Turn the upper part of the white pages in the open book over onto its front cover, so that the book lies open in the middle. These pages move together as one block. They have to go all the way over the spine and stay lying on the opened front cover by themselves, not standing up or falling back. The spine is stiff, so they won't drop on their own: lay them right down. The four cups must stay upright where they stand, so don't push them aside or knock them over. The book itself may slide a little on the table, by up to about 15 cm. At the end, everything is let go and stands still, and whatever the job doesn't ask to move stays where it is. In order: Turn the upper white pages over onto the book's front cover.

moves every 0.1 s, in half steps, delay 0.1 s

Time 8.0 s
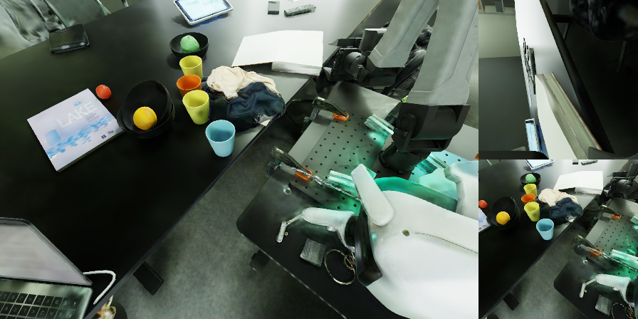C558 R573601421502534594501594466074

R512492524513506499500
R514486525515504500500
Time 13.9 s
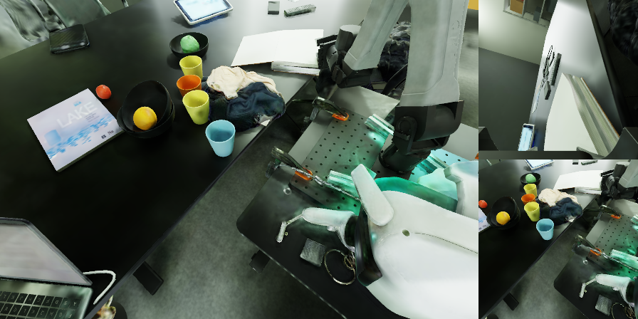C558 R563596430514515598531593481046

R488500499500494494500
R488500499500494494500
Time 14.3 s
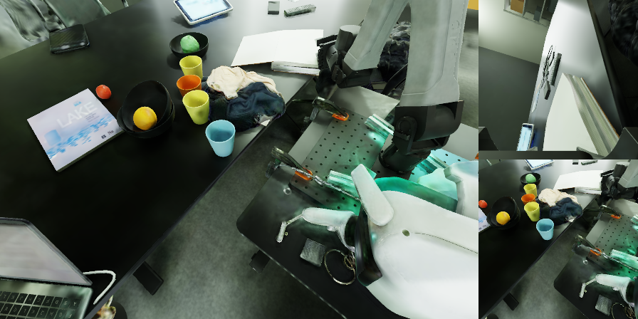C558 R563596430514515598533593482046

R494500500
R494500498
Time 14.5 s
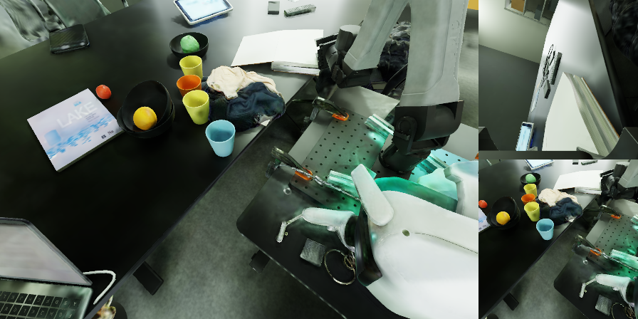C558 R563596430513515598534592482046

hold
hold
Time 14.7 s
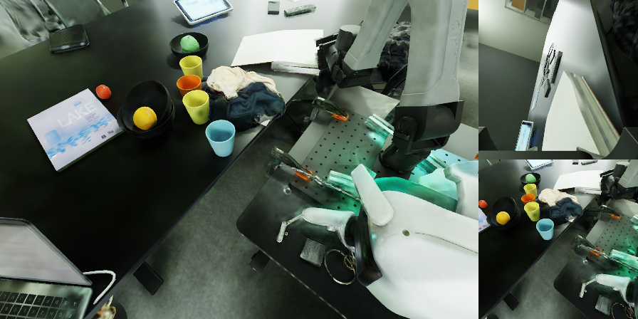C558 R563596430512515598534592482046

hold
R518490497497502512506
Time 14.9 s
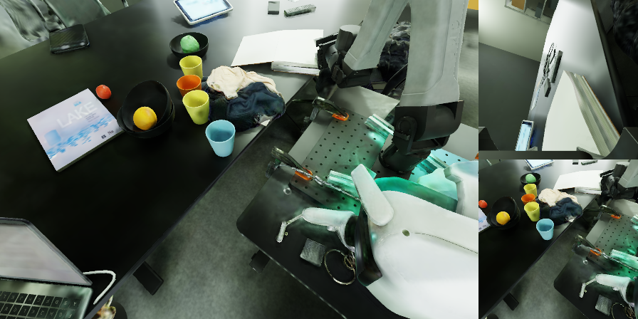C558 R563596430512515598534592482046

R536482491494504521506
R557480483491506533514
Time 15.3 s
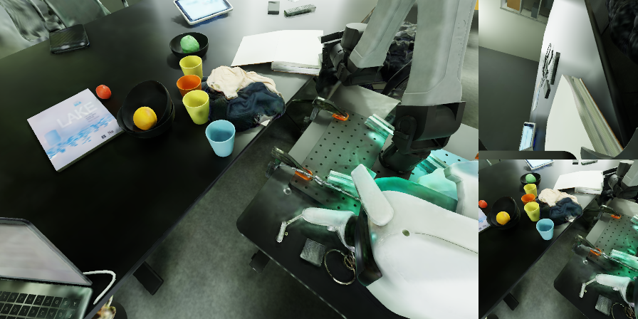C558 R568595429512517598527594480060

R539504478488504534508
R525520476488500536511
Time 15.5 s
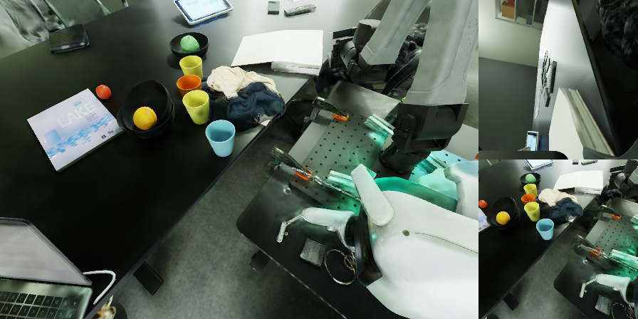C558 R574593429514519597520596478064

R515520475487500532505
R512526478490502528500
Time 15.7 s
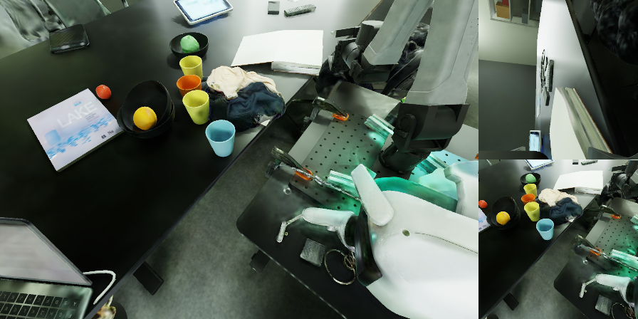C558 R575594428512522597513596477073

R501532482489504524500
R495536482490502522500
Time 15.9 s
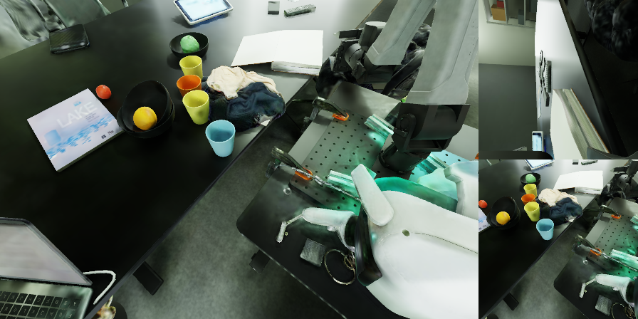C558 R576595427511523597508597476071

R495542482488502520500
R495540482491502516500
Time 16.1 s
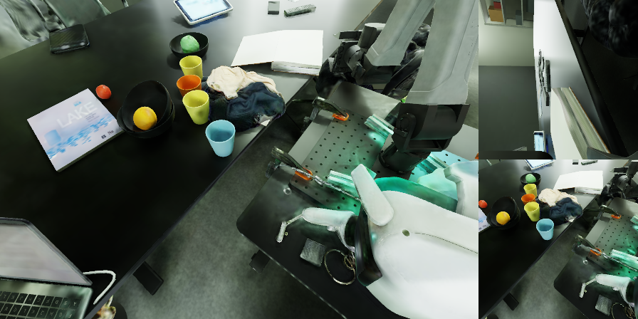C558 R576596427511525596505597475071

R492532485493502510500
R491528487495504509500
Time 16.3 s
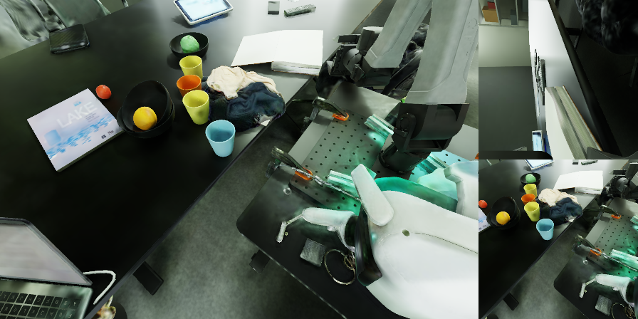C558 R576599426510527596502596472071

R491520489498504508500
R490516491500504506500
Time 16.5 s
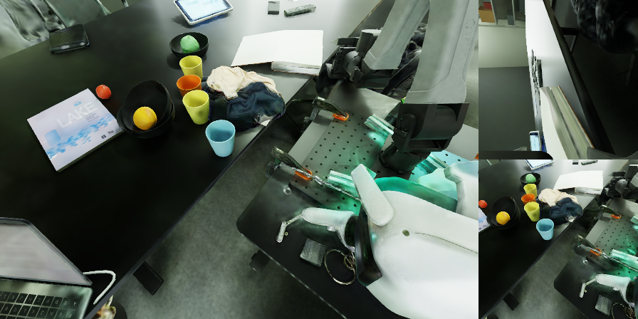C558 R576601426510529595501596471071

R493510494500504506500
R497504495501504504500
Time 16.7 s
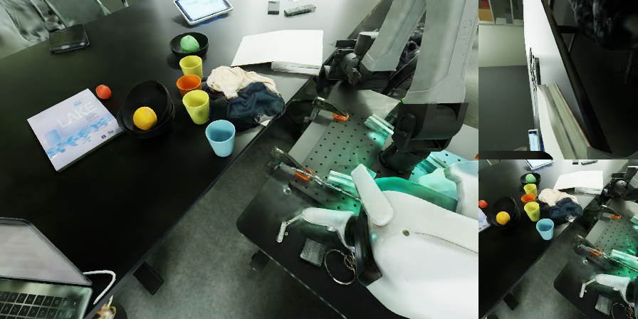C558 R575602426509529595501595470071

R501500496503504505500
R501500496503504505500
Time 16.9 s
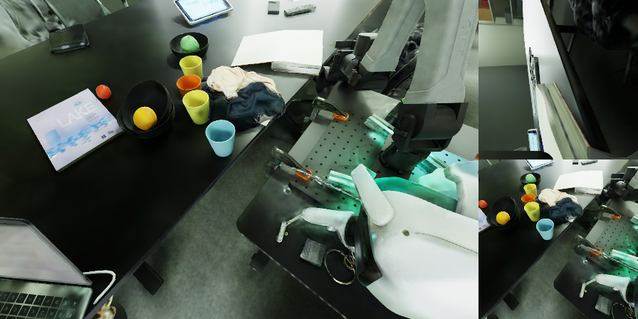C558 R574602425509529595501595470071

R501500496501504504500
R501502496501504504500
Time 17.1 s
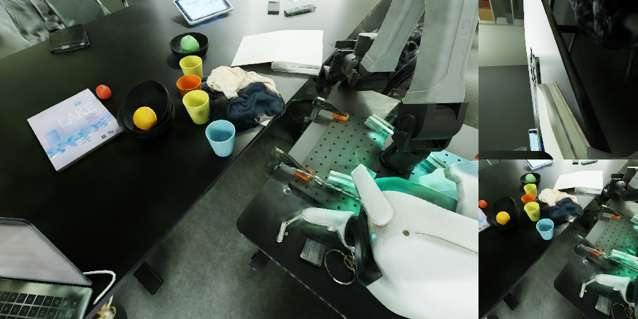C558 R574602426509529595501596471071

R501502496
R501502496
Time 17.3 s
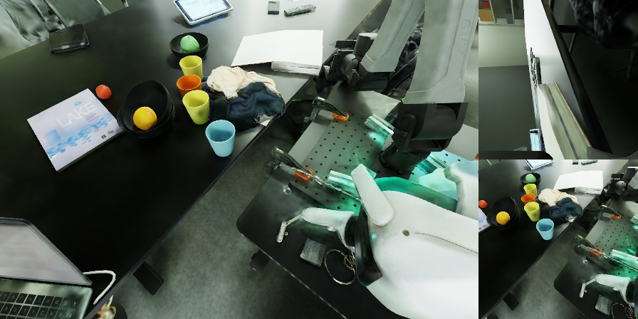C558 R574602426509528595500596471071

R502504494
R502504494
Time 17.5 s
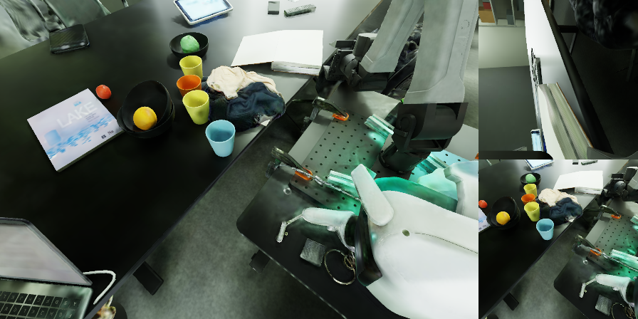C558 R574602426509528596499596472071

R502504494
R501504498
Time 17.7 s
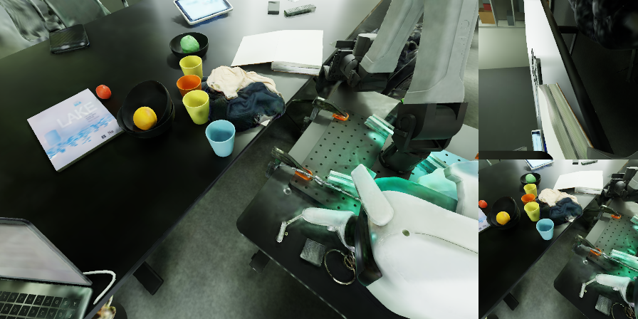C558 R574602425510528595498596472071

hold
hold
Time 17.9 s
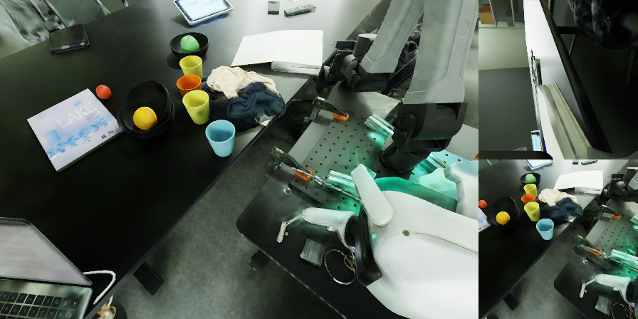C558 R575602425510528595498596472071

R500506500
R500512500
R500510500
R499504502
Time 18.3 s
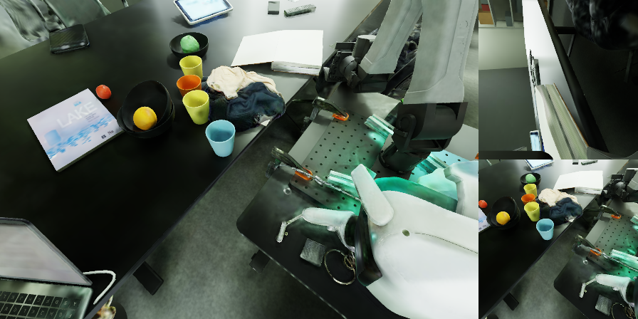C558 R575604425510530595498596470071

R499494504
R499492504
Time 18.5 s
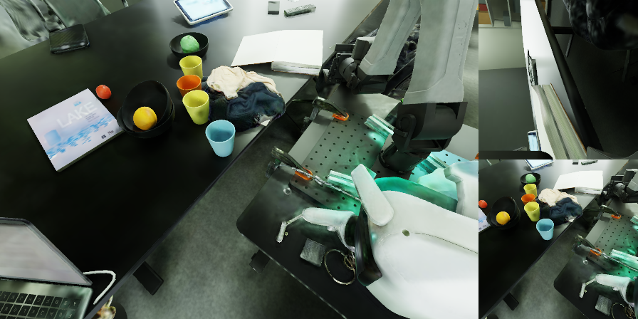C558 R575605424510530595498595470071

R499492504
R501494504
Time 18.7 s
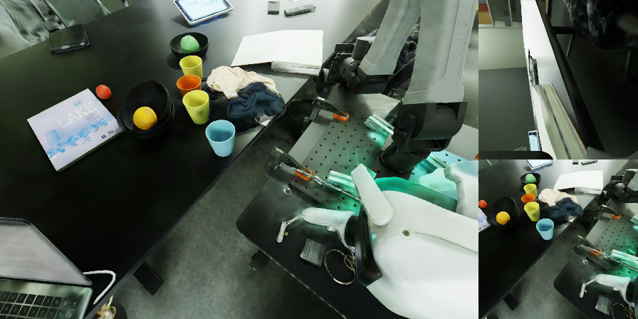C558 R575604424510530595498595470071

R501494504
R501494504
R501496504
R499496504
R499496504
R501496504
R499496504
R499496504
R499496504
R499496502
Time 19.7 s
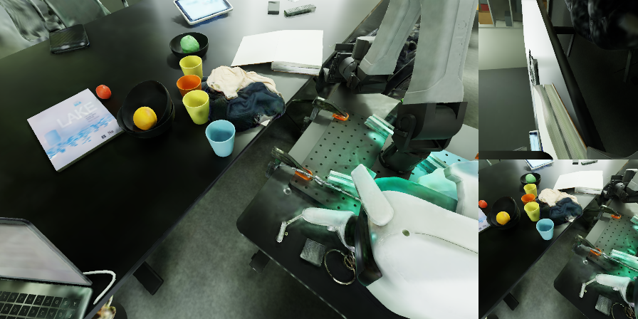C558 R574604425510529595498596471071

hold
hold
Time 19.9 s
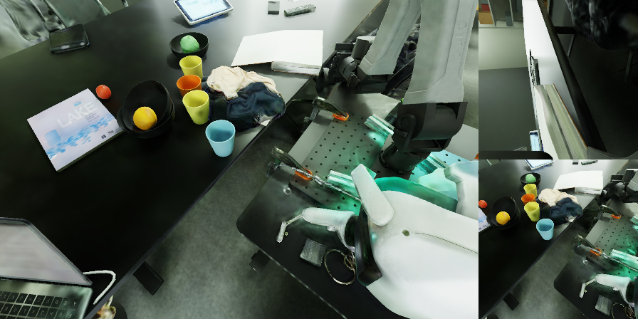C558 R574604425510529595499596471071

hold
R480500498500496500500
R461500497500492500500
R445500495500488500500
R441500494500486500500
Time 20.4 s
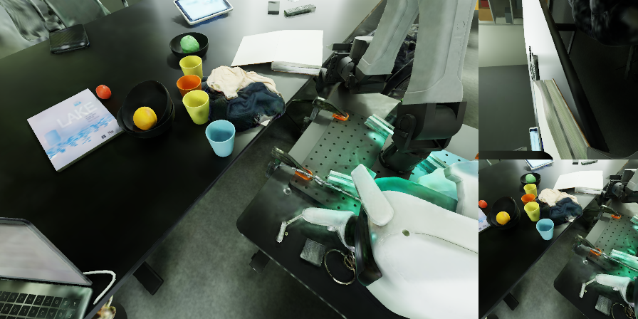C558 R571604425507529595499596471071

R454500493500490500500
R448500492500486500500
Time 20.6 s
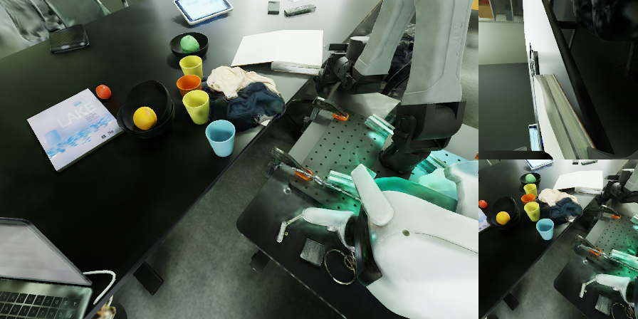C558 R569604425507529596500596471071

R449494496499484502500
R450488501499482502500
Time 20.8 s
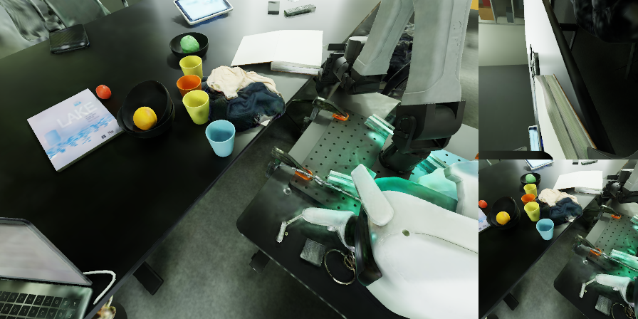C558 R568604425509528596501596472071

R452478507499482502500
R453468514500482500500
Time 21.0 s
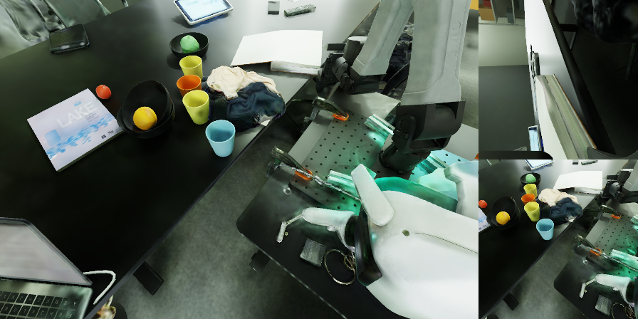C558 R568604425509528596501596472071

R451442518501482496492
R452418522504484495492
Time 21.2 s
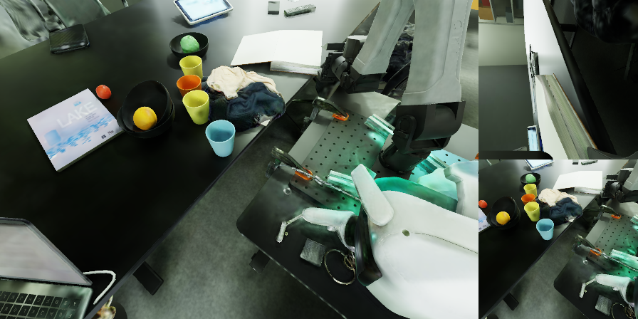C558 R568603425509530595502595470069

R459396522509486490489
R469364529520490489500
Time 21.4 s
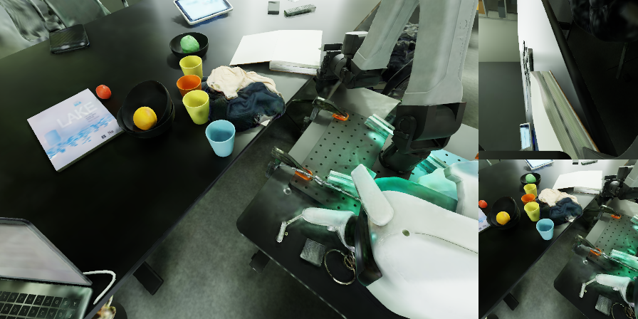C558 R566603425508535594506593465061

R476350527525492484488
R482358528529494492500
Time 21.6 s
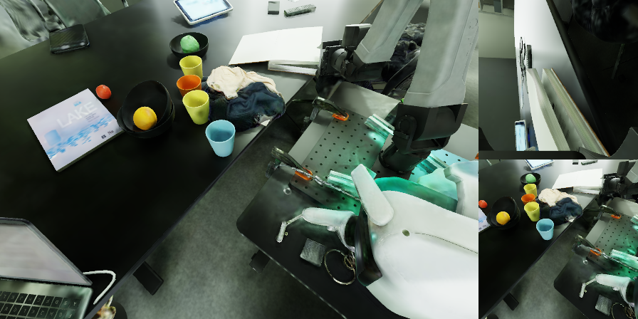C558 R564600425507537593511592463053

R486356527532496490494
R487352525535498487500
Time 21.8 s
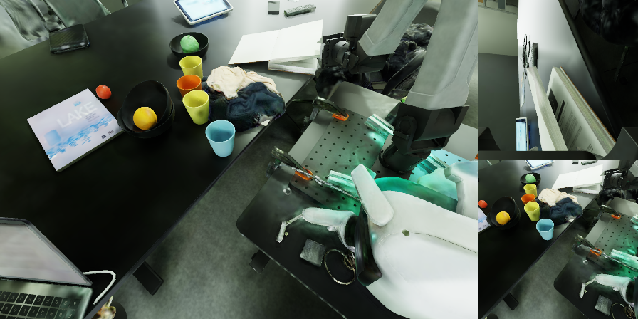C558 R563595425507536593515592464049

R488348522534500481492
R490352522537502479500
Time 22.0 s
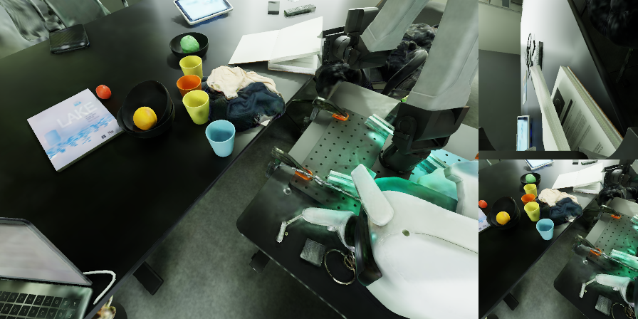C558 R562591425507534594520592465049

R492364523536504477500
R500416521534506481500
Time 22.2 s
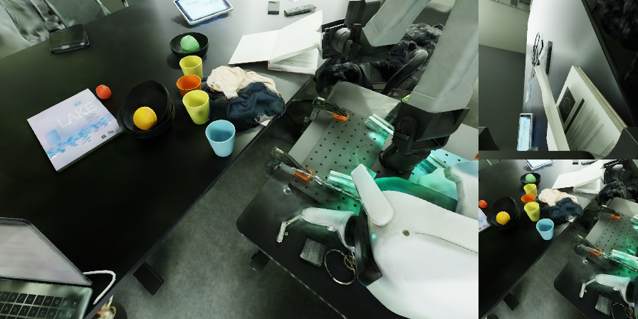C558 R560586425507531595526591469046

R505458520533506486500
R505484518534506491500
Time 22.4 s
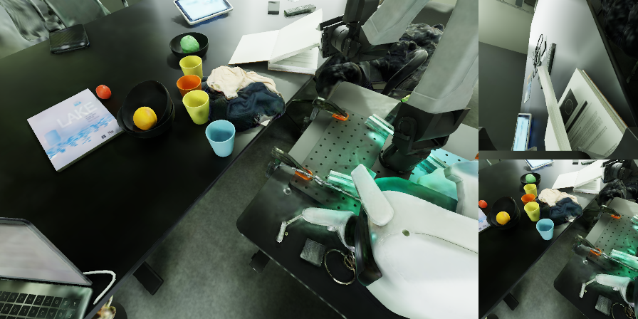C558 R560585425509529595532590470047

R506486516530504496500
R504504509521504498500
